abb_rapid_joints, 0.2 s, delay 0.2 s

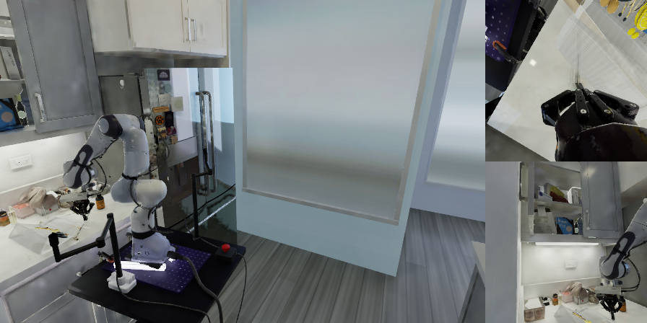R joints -60 9 56 -143 -14 141 64, 444 -26 28, -10 1 -99, 85 52 -8, 3. Camera -919 965 826, 35 -89 -31, -93 -37 0
MoveAbsJ [-60.4,9.4,55.8,-142.5,-14.3,141.1,64.3], vmax, fine, tool0;
g_MoveTo 3.0;

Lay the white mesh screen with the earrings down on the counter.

MoveAbsJ [-60.4,9.0,55.9,-142.5,-13.7,141.0,63.5], vmax, fine, tool0;
g_MoveTo 0.3;
